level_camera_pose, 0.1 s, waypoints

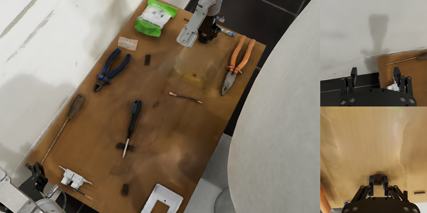R 140 847 626, 0 100 0, -82 0 57, 17. L -290 663 129, -64 59 50, 61 -1 79, 69. Camera 862, 0 91 41, 100 0 0
R535712406500600500418500557017 L428666282436559550561499579069

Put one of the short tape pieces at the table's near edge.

R535702398501600500424501565014
